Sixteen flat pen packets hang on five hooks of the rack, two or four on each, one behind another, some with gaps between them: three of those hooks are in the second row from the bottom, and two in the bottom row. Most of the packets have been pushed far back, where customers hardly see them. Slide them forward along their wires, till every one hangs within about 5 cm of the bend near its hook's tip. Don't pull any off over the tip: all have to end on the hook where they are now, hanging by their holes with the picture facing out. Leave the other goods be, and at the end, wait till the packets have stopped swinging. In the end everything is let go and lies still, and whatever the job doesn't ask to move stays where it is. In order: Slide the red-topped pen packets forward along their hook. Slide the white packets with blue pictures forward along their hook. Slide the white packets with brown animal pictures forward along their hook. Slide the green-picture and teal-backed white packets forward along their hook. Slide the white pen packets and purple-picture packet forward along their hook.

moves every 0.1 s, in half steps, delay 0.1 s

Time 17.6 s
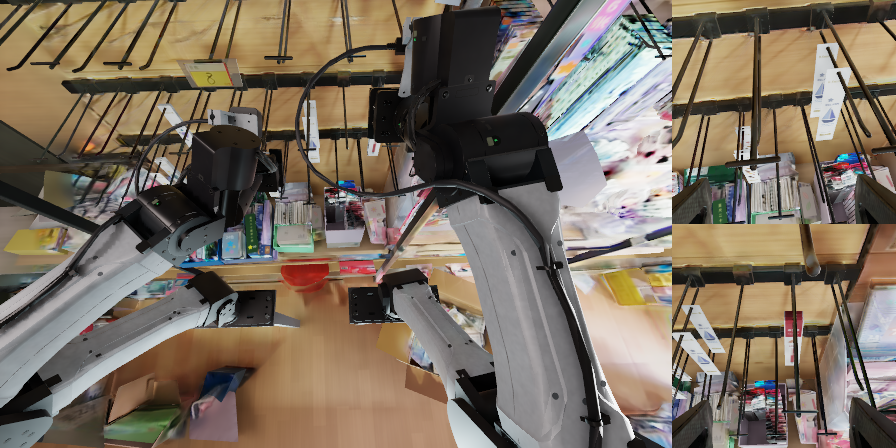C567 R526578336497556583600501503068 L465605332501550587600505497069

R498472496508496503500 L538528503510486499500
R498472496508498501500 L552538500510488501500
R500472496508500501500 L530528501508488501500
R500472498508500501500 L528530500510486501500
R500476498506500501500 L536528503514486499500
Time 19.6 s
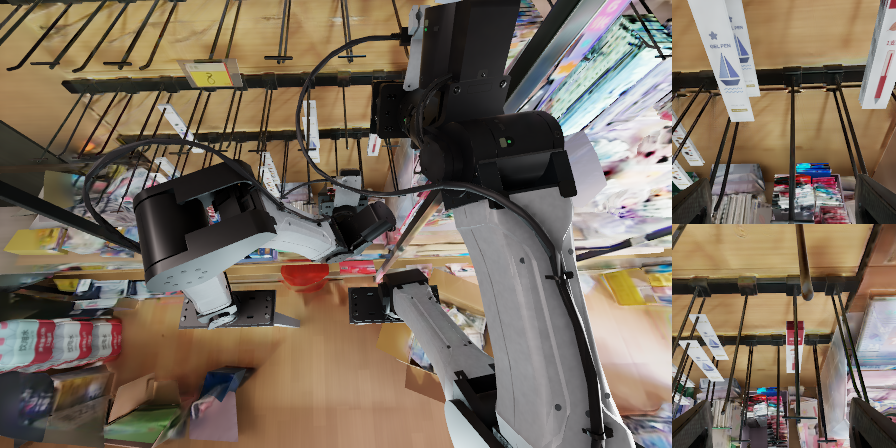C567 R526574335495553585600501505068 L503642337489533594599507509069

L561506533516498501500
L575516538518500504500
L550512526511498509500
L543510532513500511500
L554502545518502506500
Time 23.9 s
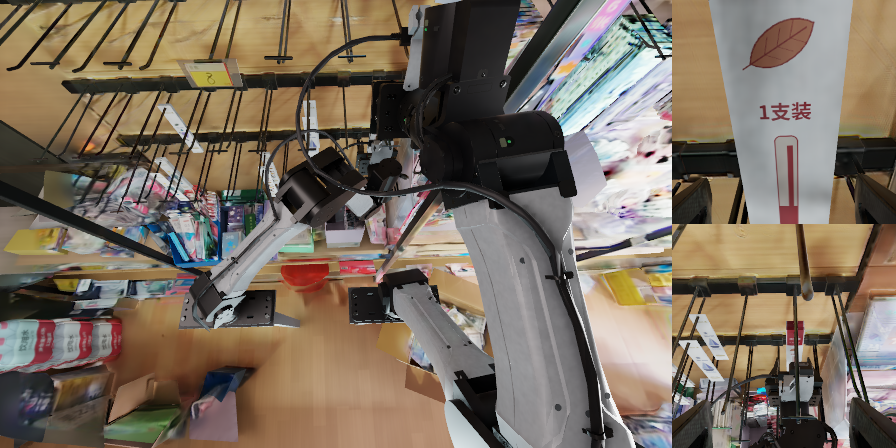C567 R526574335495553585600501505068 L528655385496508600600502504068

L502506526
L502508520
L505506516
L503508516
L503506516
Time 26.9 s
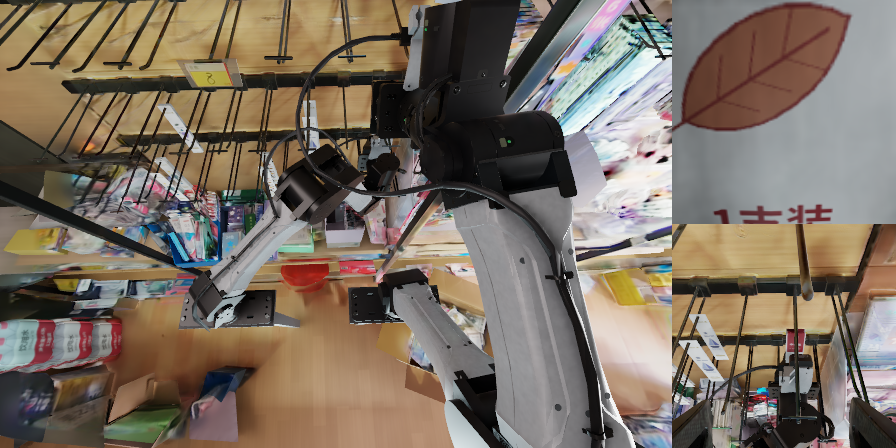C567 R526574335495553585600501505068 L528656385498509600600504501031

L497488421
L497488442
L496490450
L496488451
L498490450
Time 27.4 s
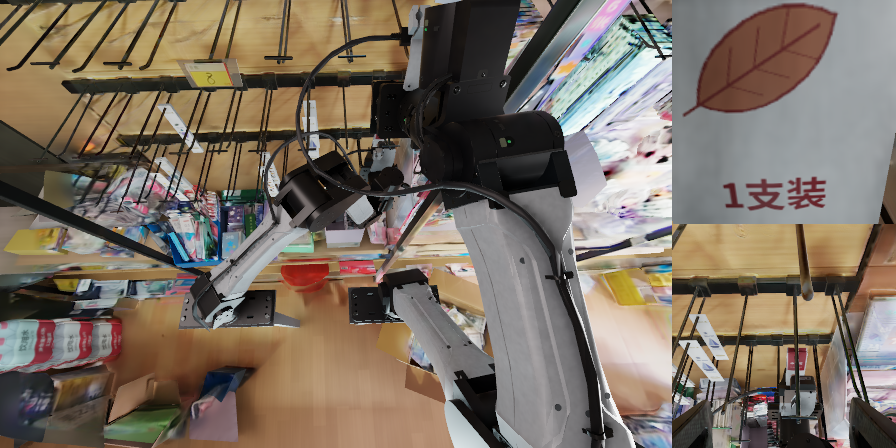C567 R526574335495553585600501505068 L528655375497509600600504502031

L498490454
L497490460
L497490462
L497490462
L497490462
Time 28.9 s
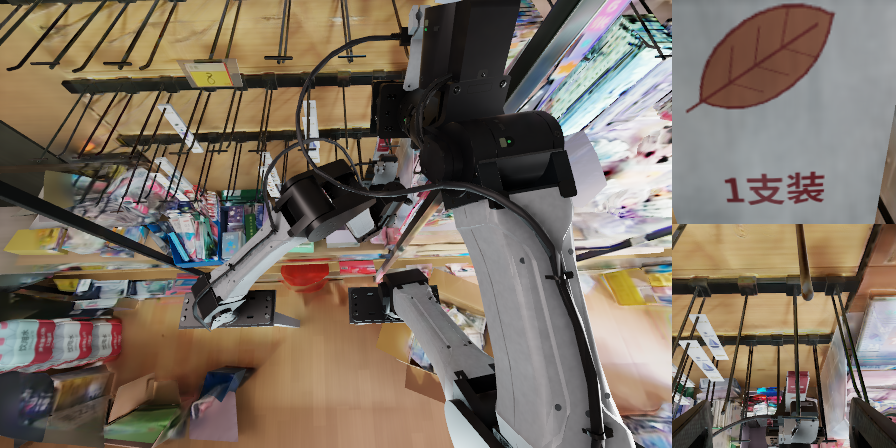C567 R526574335495553585600501505068 L528654366497510600600504502031

L498492502
L500492502
L500492502
L500492504
L500494504
L500494502
L500494502
L500494502
L500494502
L500494502
L500496502
hold
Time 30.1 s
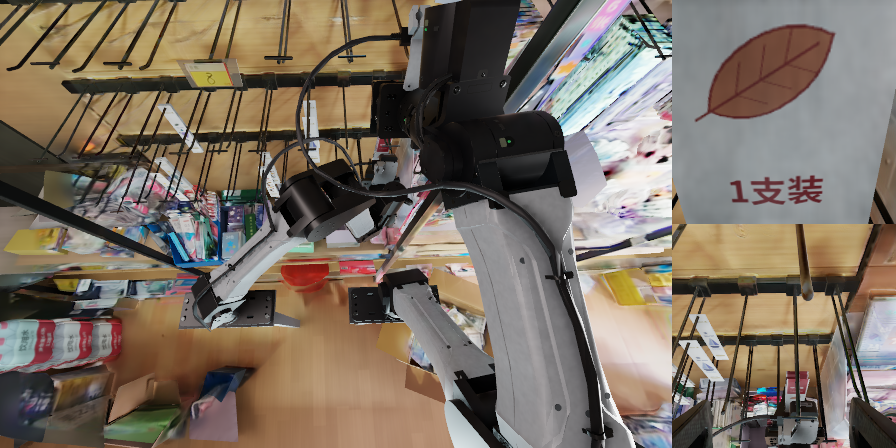C567 R526574335495553585600501505068 L528654366497509600600504503031

hold
hold
L500500502500500500537
L500500502500500500537
L500500502500500500521
hold
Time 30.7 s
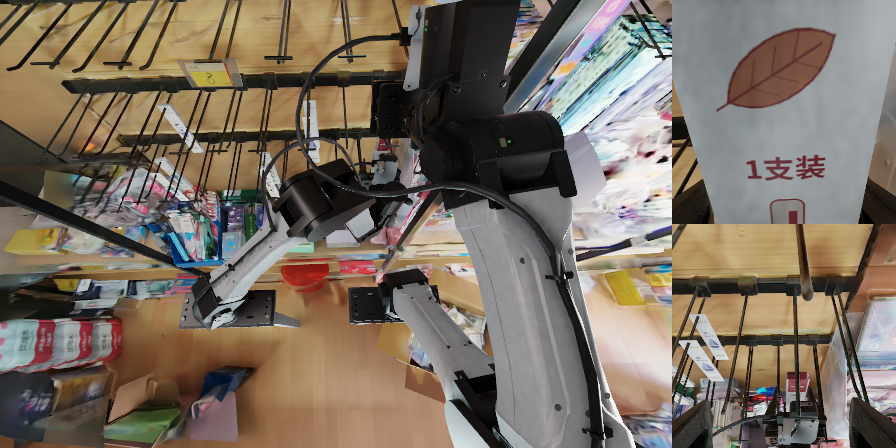C567 R526574335495553585600501505068 L528654366497509600600504503066

hold
hold
L503498470
L503498440
L503498414
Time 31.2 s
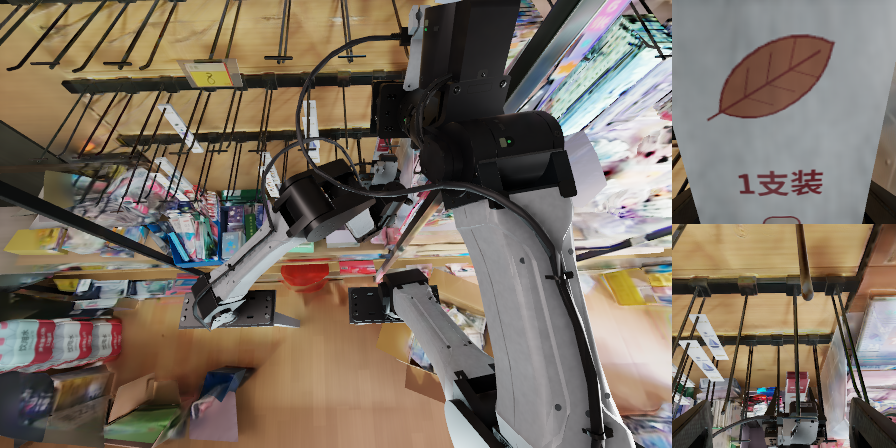C567 R526574335495553585600501505068 L528653363497510599600504503066

L504502434
L474498446498496498500
L448494449494496499500
L447492457494494498500
L442492479494496496500
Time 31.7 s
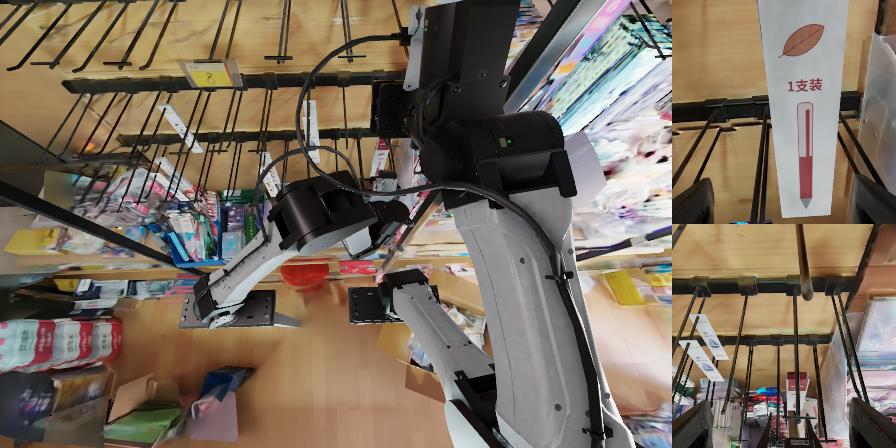C567 R526574335495553585600501505068 L524651351497511599600505503066

L430498492492498497500
L415502503490500501500
L441502507492502499500
L443504515492502499500
L439508515492506499500
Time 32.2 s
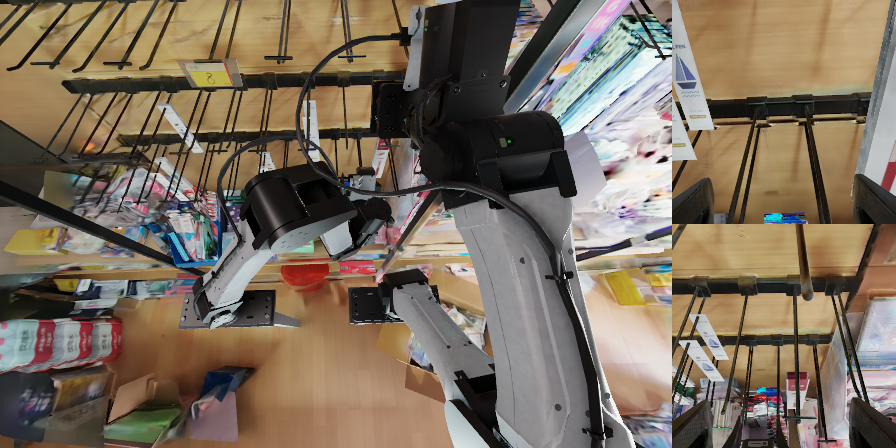C567 R526574335495553585600501505068 L511648350495515599600504505066

L420510519490504501500
L447510514492504501500
L450514516494508501500
L444518519494510501500
L424524526494508505500
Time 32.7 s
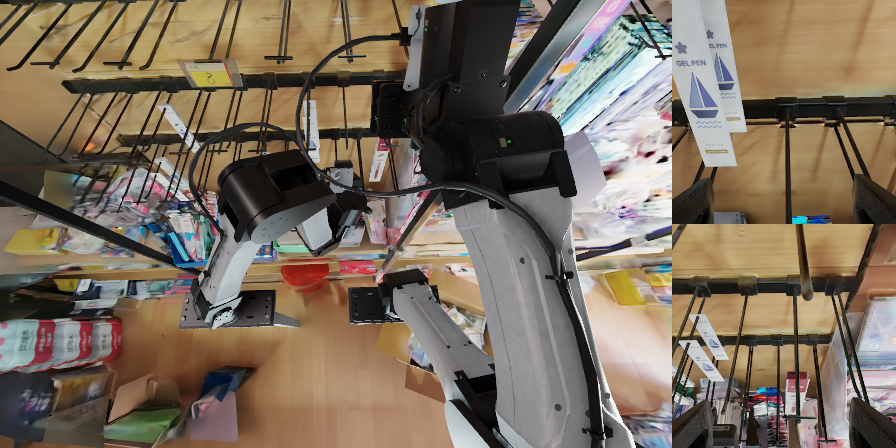C567 R526574335495553585600501505068 L497648354495518598600501505066

L450520516493508507500
L464528523493510507500
L465536535496510506500
L454546542496508506500
L463560529491508511500
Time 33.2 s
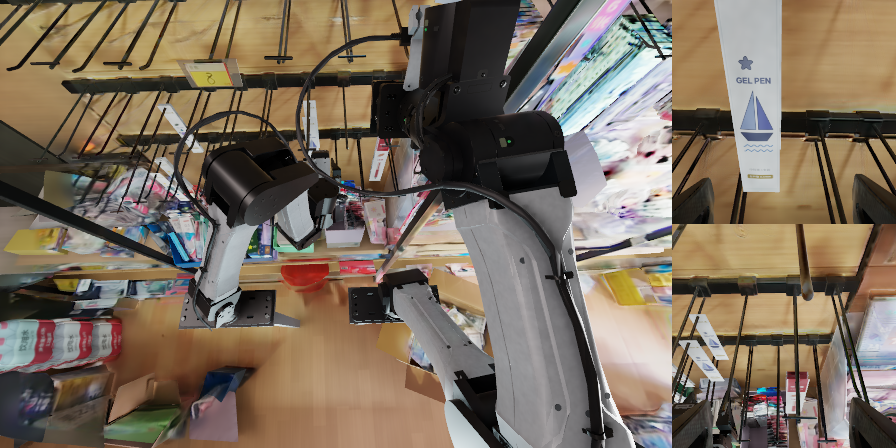C567 R526574335495553585600501505068 L485647362494516598600497507066

L486560527491510513500
L499548530493510511500
L503544534493508509500
L501540530493508507500
L502542524493506509500
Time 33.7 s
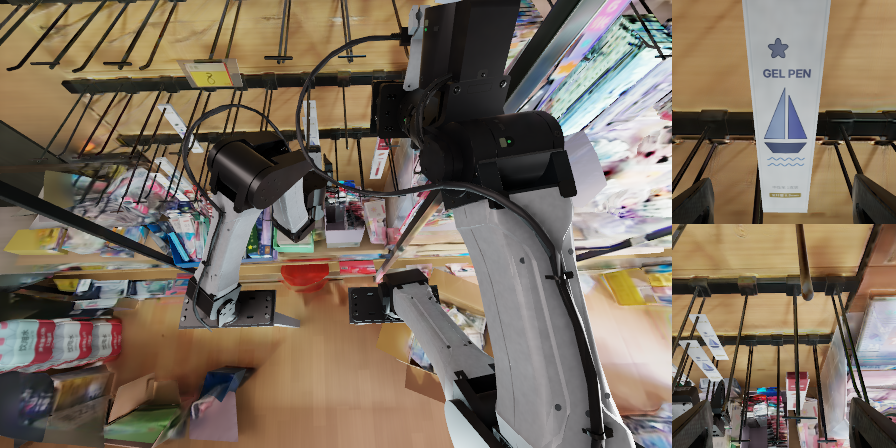C567 R526574335495553585600501505068 L482651368495517598600498505066

L500546518491506509500
L499546516491506509500
L497546516491506509500
L499546516491504509500
L499546514491504509500
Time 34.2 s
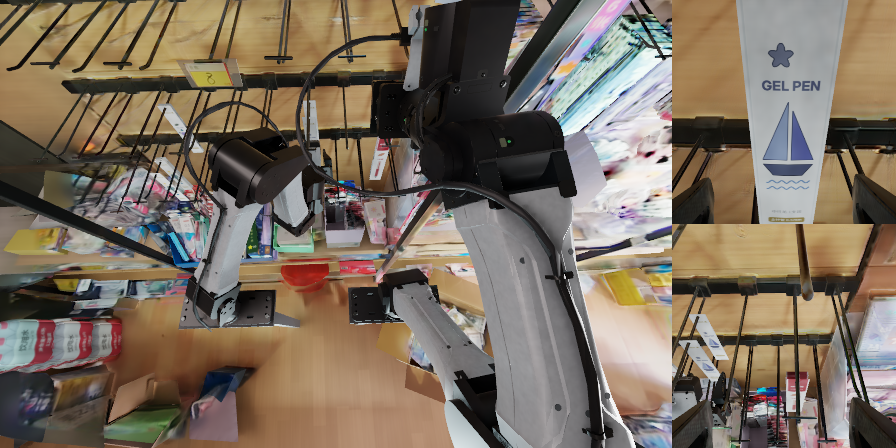C567 R526574335495553585600501505068 L482652372496517598600498505066

L499542508493504509500
L498542504493504509500
L498540500491504509500
L498538500493504509500
L498534500493504509500
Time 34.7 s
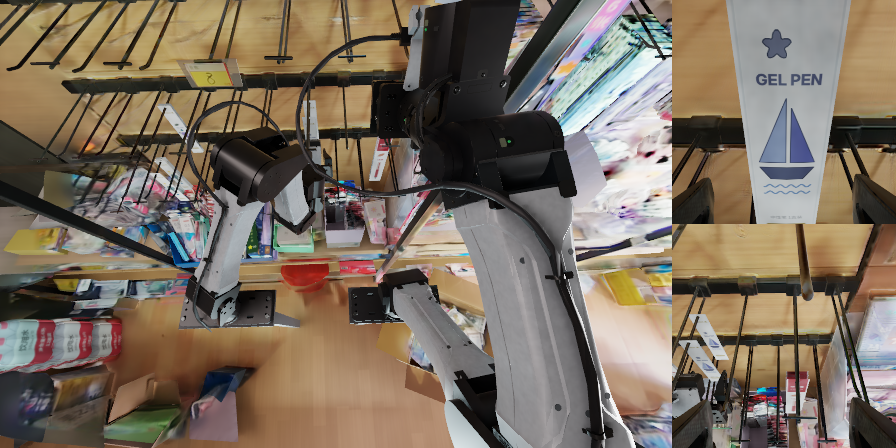C567 R526574335495553585600501505068 L482653373496517598600499505066

L498536500493504509500
L498528500494504505500
L500518500
L502506502
L502504500
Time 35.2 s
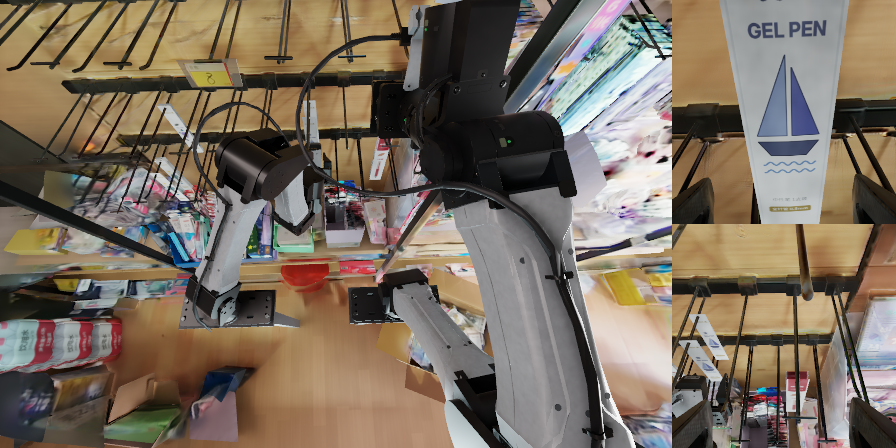C567 R526574335495553585600501505068 L482657373497520598600502502066

hold
hold
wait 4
L499504530
L499506560
L498506576
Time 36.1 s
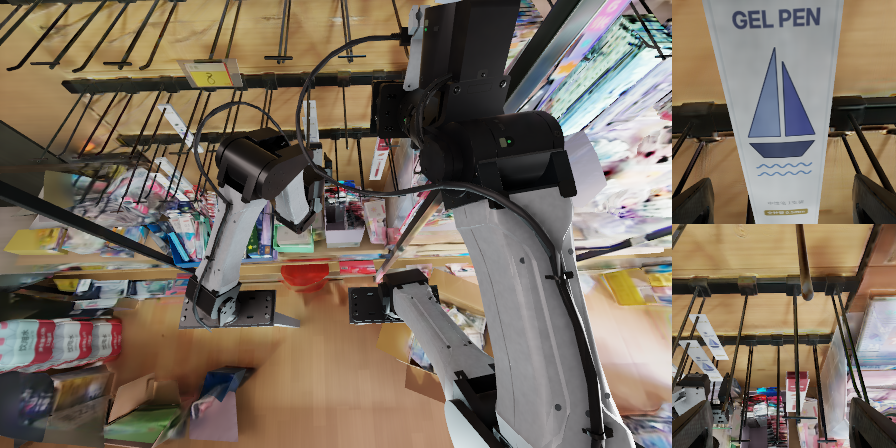C567 R526574335495553585600501505068 L482659377496521598600502503066

L499500554
L504502543
L505504539
L503504540
L501502534
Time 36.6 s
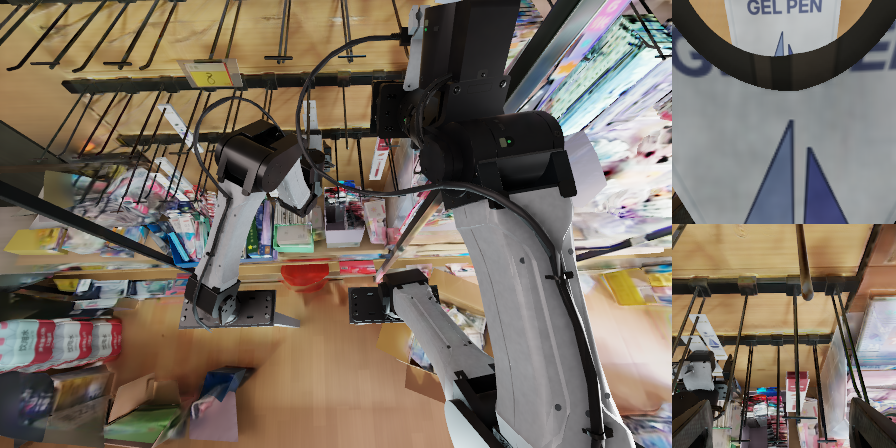C567 R526574335495553585600501505068 L481660388496521598600502503066

L504502528
L504500524
L502500520
L500500518
L500502518
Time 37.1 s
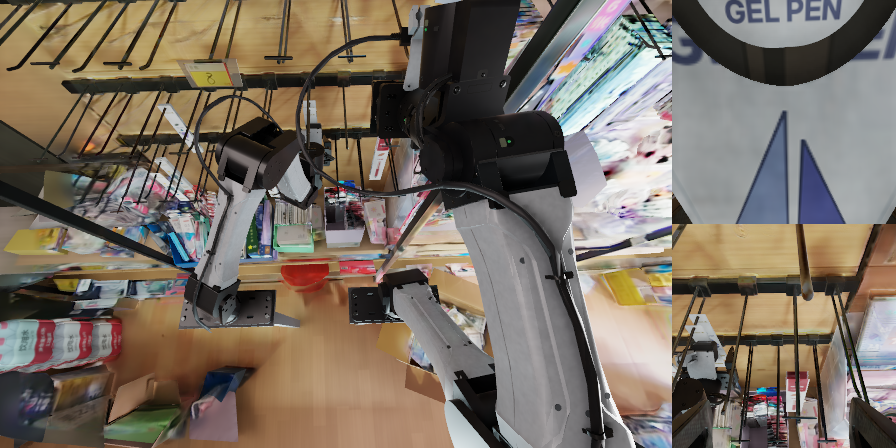C567 R526574335495553585600501505068 L481660393497521598600501503066

L500502520
L501500514
L501498508
hold
hold
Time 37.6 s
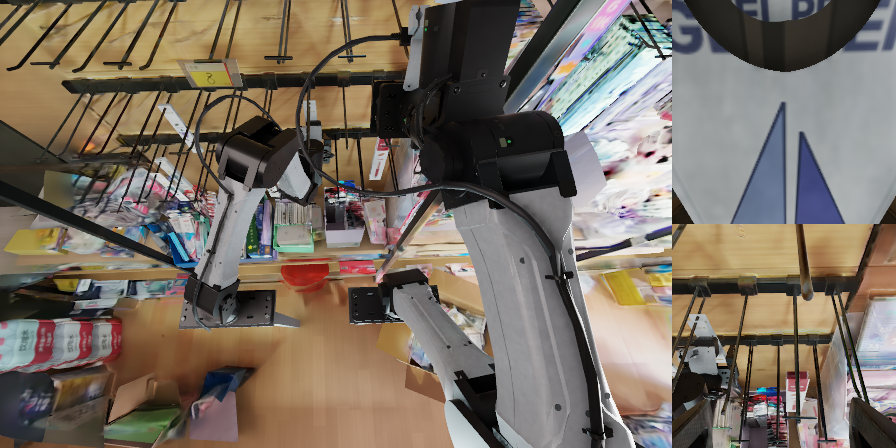C567 R526574335495553585600501505068 L481661395497521598600501503066

hold
hold
hold
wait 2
L500500500500500500460
L500500500500500500460
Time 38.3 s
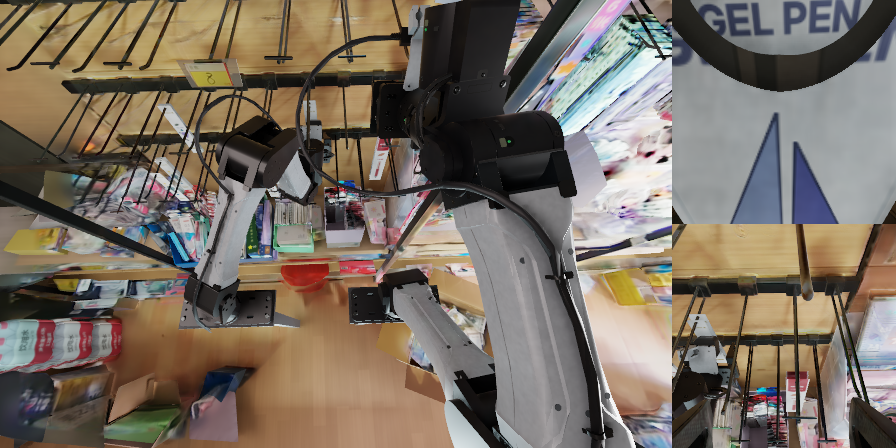C567 R526574335495553585600501505068 L481661396497521598600502502046

L500500500500500500476
L500500500500500500491
L500500500500500500491
L500500500500500500491
L500496498
L500492496
L501490466
L501488436
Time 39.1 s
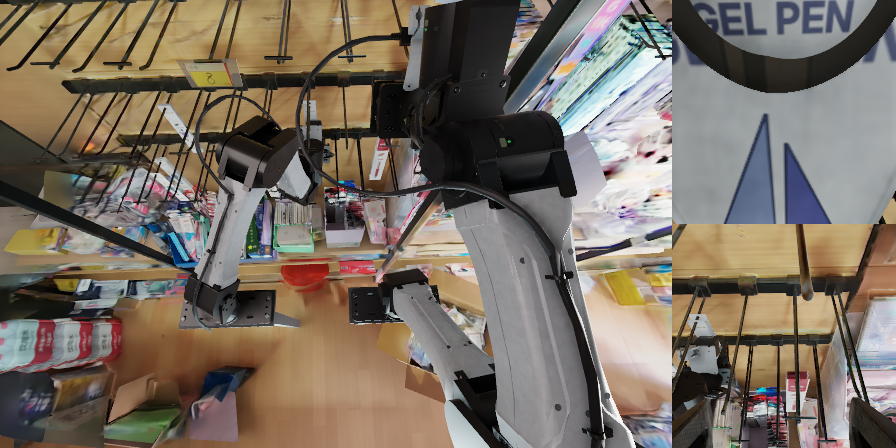C567 R526574335495553585600501505068 L481661395498521598600502502031

L500490432
L501488422
L501486412
L501486422
L500486424498494498490
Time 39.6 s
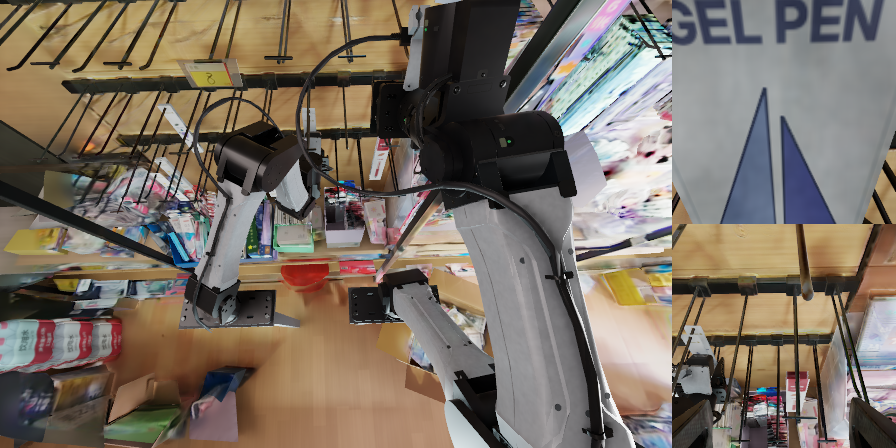C567 R526574335495553585600501505068 L481660382499521598600503501031

L500486424
L502488424
L501488444
L498490452
L498490452
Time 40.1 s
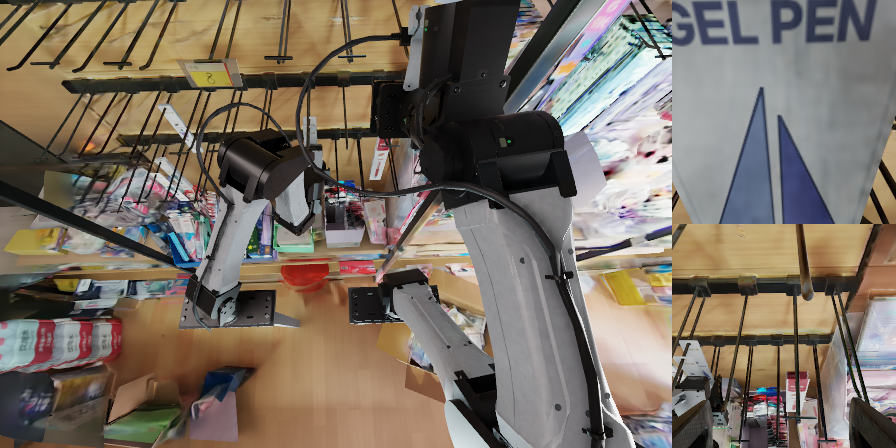C567 R526574335495553585600501505068 L482659372497521598600504502031

L498490452
L498490456
L497490460
L497492460
L497492462498498496490
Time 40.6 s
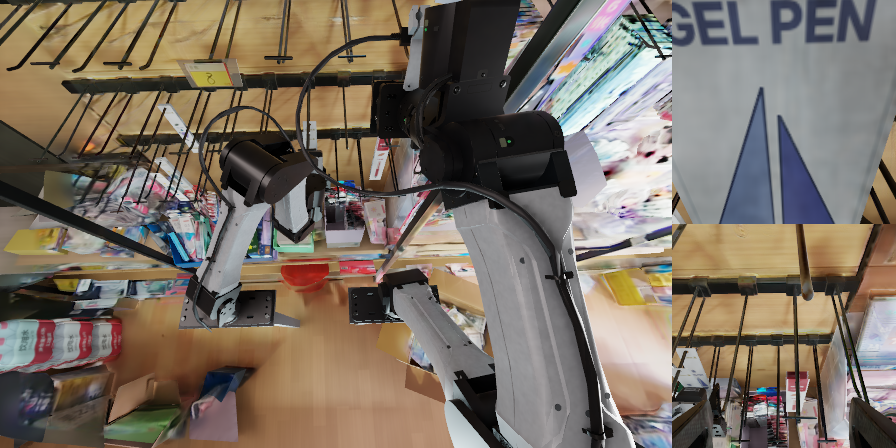C567 R526574335495553585600501505068 L482658367497521598600504502031

L497492462
L497492464
L497492470
L496494476
L498494480
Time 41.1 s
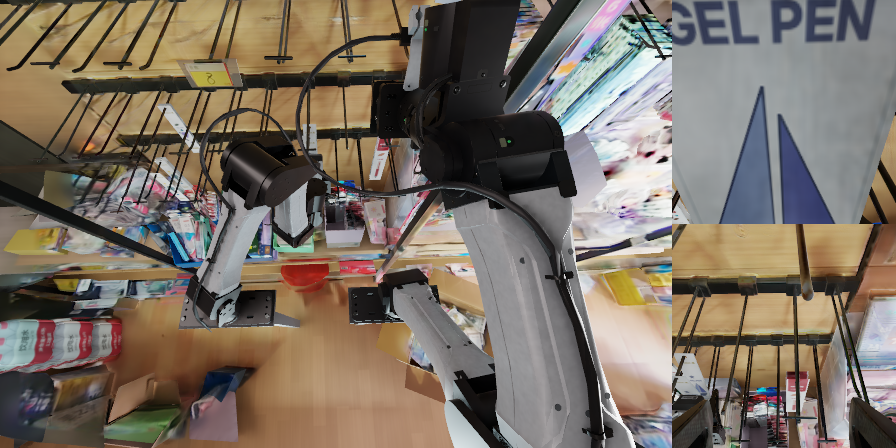C567 R526574335495553585600501505068 L482658364497521598600504502031

L498494480
L498494480
L498494480
L497494486
L497494488
L497494492
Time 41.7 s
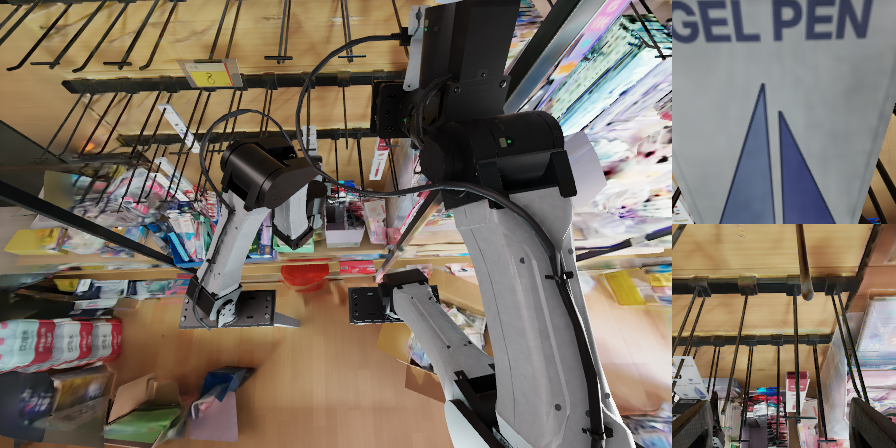C567 R526574335495553585600501505068 L482658362497522598600503502031

L498494498
L498496500
L498496502
L498496502
L498496502
L500496502
L500496502
L500496502
L500496502
L500496502
L500496502
L500494500
L500492496
L501494490
